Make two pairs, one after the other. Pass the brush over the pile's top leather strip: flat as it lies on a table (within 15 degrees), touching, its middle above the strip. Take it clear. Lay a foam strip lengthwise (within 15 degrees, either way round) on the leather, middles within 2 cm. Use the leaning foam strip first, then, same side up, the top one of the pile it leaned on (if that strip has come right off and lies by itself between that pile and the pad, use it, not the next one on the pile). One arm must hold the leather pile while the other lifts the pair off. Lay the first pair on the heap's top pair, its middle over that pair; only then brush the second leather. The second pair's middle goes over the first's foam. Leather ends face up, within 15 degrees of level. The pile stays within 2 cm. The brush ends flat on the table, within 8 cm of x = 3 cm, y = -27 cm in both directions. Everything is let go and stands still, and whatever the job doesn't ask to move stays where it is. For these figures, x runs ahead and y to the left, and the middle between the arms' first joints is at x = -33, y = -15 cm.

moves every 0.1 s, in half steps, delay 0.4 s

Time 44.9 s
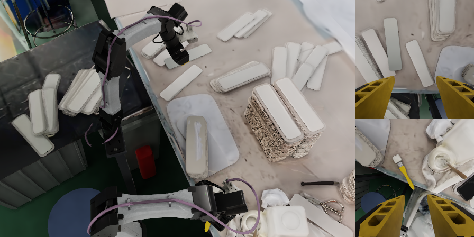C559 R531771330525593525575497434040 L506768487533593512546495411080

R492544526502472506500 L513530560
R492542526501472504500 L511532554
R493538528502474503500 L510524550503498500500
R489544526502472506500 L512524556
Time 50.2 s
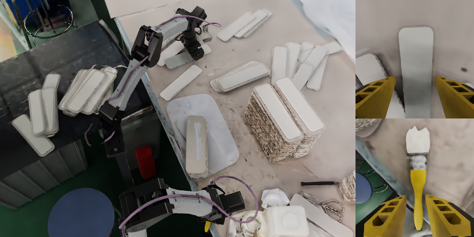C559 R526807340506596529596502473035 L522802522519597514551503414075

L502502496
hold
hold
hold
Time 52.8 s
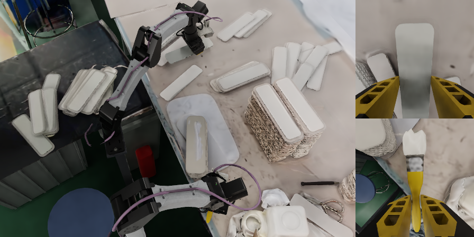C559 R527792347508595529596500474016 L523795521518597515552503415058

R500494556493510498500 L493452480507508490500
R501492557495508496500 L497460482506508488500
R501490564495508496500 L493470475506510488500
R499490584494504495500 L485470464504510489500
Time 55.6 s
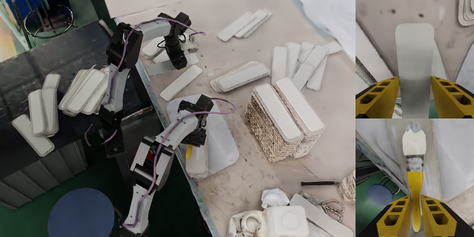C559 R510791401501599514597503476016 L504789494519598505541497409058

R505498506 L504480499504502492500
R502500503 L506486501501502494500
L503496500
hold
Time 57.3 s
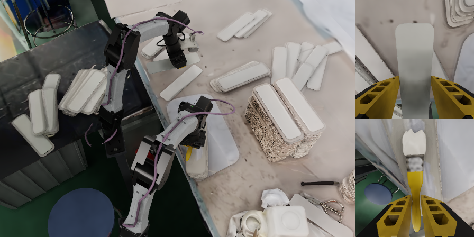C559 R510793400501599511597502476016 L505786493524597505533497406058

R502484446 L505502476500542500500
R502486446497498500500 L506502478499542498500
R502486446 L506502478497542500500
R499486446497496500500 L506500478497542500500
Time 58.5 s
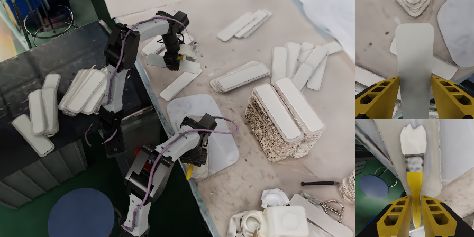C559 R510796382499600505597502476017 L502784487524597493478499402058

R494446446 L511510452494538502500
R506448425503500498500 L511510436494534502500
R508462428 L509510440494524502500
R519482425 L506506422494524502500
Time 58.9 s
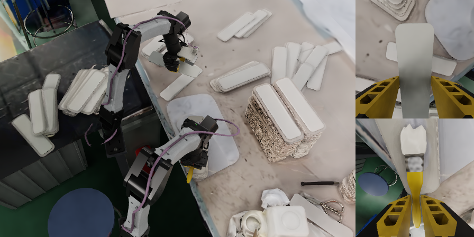C559 R510794379499600504597502477017 L502785485522597489458499409058

R529498430503496500500 L508496416497526500500
R540508424506496501500 L512488403499530498500
R550508424509498498500 L516488399500534497500
R554504436512496496500 L515494401499534498500
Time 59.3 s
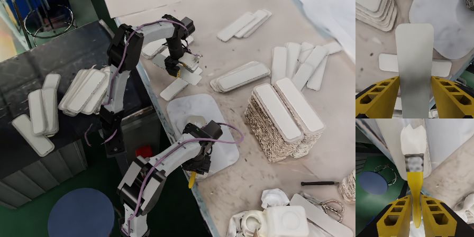C559 R513787371501600506597500474017 L503787478518597484444496417058

R554504446515494496500 L513498405499534498500
R553510447515492496500 L511498406499534498500
R550520447516492498500 L510498407499534498500
R547528449514492499500 L509496410498534497500
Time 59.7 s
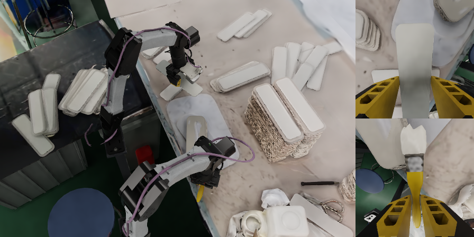C559 R521789359501600505596501471017 L505786465515597481432496427058

R532554466511492502500 L509496410497534500500
R519574478511492502500 L508498408497536500500
R507580490510492503500 L505500411497534500500
R502568499510492500500 L502500408496534501500
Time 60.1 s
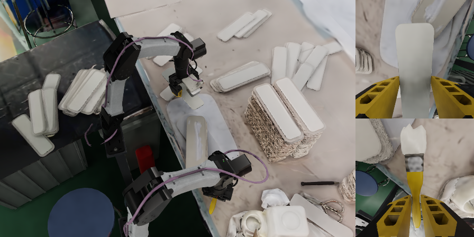C559 R532790349504599510595499468017 L507785451512597478420496441058

R505552504509494498500 L502498408497534500500
R502542506509496498500 L504496409497532500500
R499528506507498500500 L502496408496532501500
R494520502507498502500 L502498408496532501500
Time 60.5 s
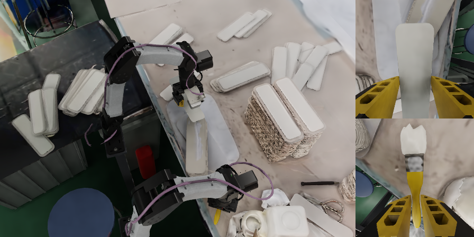C559 R535800344502599511595501469017 L509785438508597476410497457058

R491510502507498502500 L503498405497532502500
R490510500507498502500 L501498432497522502500
R486510498505498504500 L505496434497520502500
R485510497504498505500 L507498430497520502500
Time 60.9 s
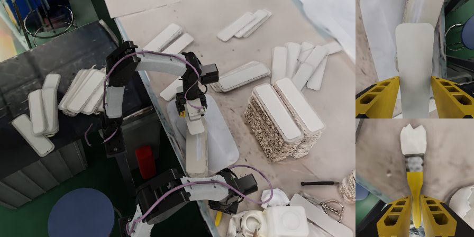C559 R537805344504599513596500470017 L511785425504597475403497474058

R488506497 L510500414498524504500
R489502498 L503506428498520507500
R489502498 L501522439498510507500
R493500498 L498532451499502508500
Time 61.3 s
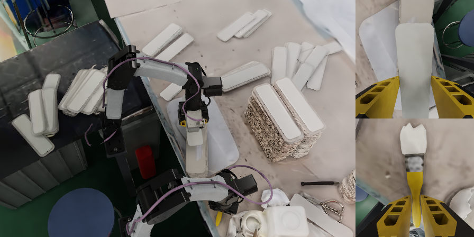C559 R537806345505599514596499470016 L512784414502597475401498488058

R496498498 L501538452498498507500
R497496500 L499540453499498508500
L496538462499496508500
L495538476499496508500
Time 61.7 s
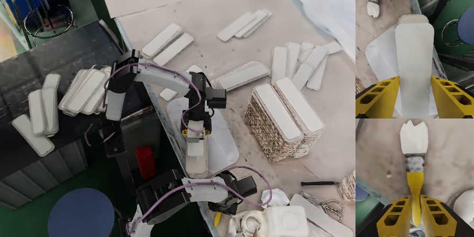C559 R536807345504599515596501471016 L514784404500597474400500500058

R502496499 L492540486499496508500
R503496500 L490540490499496508500
R503496500 L488540491499498508500
R503496500 L490538490500498507500
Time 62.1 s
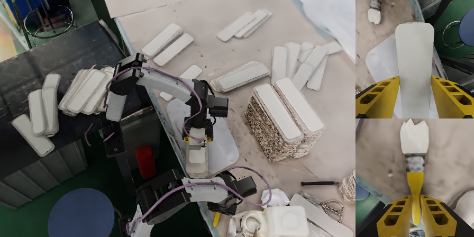C559 R535807345503599515596502471016 L515787398500597474400500501058

R503496500 L490538490500498507500
R503496500 L488536491500498507500
R503496500 L490530493499498508500
R503496500 L488526494499498508500
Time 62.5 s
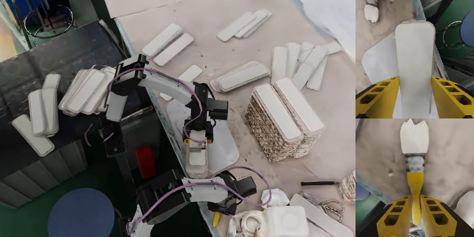C559 R535807344503599515596502471016 L516791398500597474400500500058

R504496499 L488522494499498508500
R504496499 L488520494499498508500
R504498499 L485520494499498508500
R506498501 L485520494499498508500
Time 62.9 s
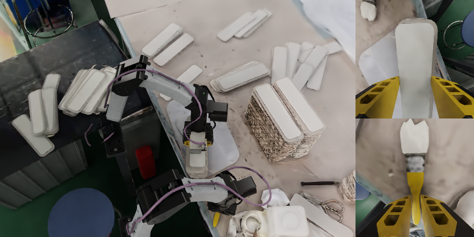C559 R535807344503599515596502471016 L516793397500597474400500500058

R506498501 L488518494499498508500
R506498501 L492510493
R506498501 L496504495
R506498501
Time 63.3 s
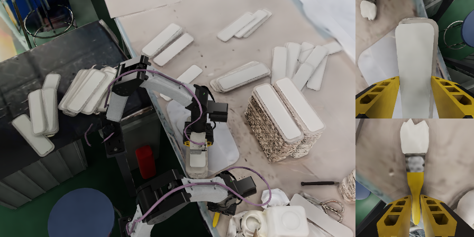C559 R535807344502599515596502471016 L516794397499597474400499500058

R504498502
R504498502
R504498502
R504500502
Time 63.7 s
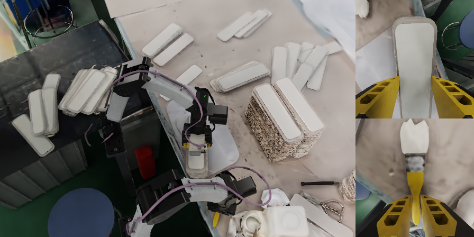C559 R535807344502599515596502471016 L514795397497596474400496499058

hold
hold
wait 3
R500500500500500500519 L500496500500502497514
R502500499500500500519 L501492502500502497506
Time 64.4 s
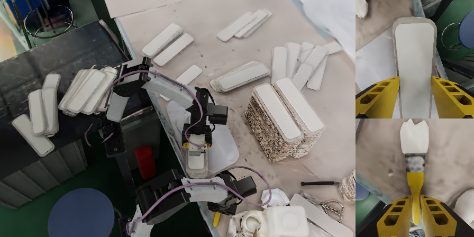C559 R535807344503599515596501471016 L514795397496596473400496499058

R500500500501500502512 L503488500501500494531
L506482501500500493526
R497480500503498500500 L506484508505502494517
R497460500506498501500 L506484518508500494500
R492442503518494497506 L507486530515502493500
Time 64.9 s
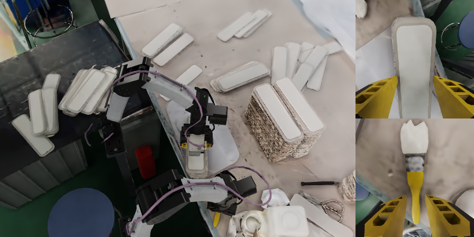C559 R536807345503599515596501471034 L514796397496596473400496499072

R489432508531488494506 L507486542524500495500
R471446522541484494516 L506488548528502494500
R455466534546480498514 L507486552531502494500
R441494545547476499520 L508486554531502494500
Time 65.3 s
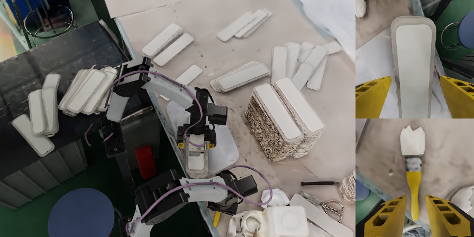C559 R537803344505599516596500471036 L514796397496597474400495499093

R443508551549476498513 L510486556531502494500
R451508555552478493518 L510484550526502495500
R458504554554478489512 L511484547524502495500
R462498556556478488519 L514482537516500495500
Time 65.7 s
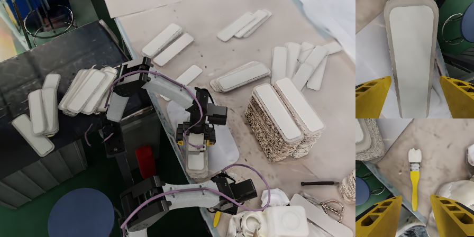C559 R534793346510594533597498475056 L513797401496599484400495499093

R464496558556478485513 L513482527514500495500
R465496560556478485512 L513482520509500496500
R463496561556478485506 L513482517508500494500
R468496560553480484500 L512484516506500495500
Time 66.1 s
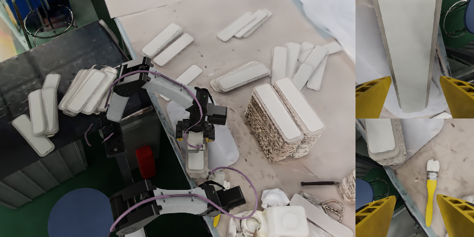C559 R526794351508585553599501484079 L513797406495600494400495499093

R472496556547482486500 L512484516506500495500
R478494550543484487500 L511484514505502496500
R483492543534488492500 L507488510
R482500536525490496500 L501494504
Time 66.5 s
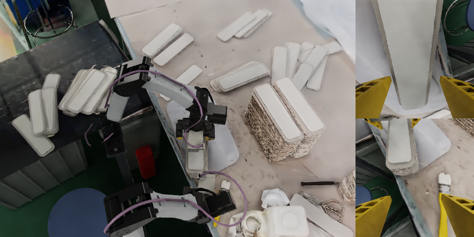C559 R520796357507570571600499491094 L513797407495600496400495499093

R480508530516492501500
R478514527511494504500
R477518523509496506500
R476520521508496507500
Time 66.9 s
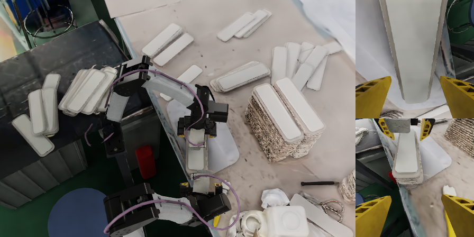C559 R518795362508557582600492496094 L515795409497600499400497499093

R476520518506496508500
R480518513506498508500
R483516508503498508500
R482516503503498508500
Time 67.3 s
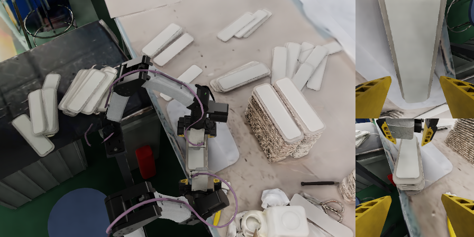C559 R517795366508553584599489497094 L515795409497600499400497499093

R482516503502498509500
R482516503502496509500
R480518503502496509500
R481514502500496507500
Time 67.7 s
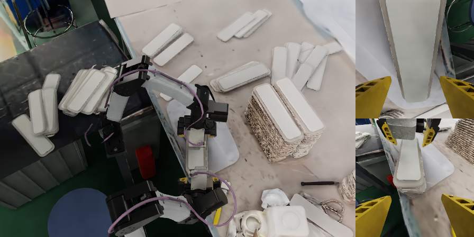C559 R517796367508552585599489497094 L515795409497600499400497499093

R487506503
R495498504
hold
hold
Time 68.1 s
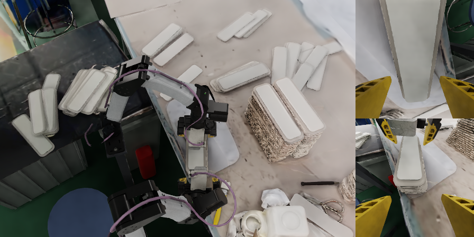C559 R516797367507552585600491497094 L515795409497600499400497499093

hold
hold
hold
R501500514 L502502499
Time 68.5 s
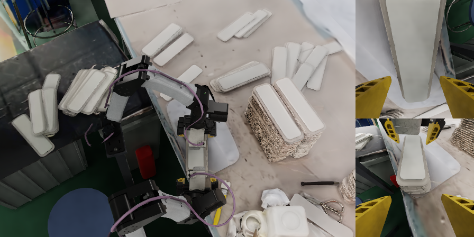C559 R514797367505552585600493498094 L515795409497600499400497499093

R502502529 L503504500
R502502546 L504506499
R512502552 L504508499499498498500
R521498537499508496500 L504508499
R530494535500510493500 L503508498
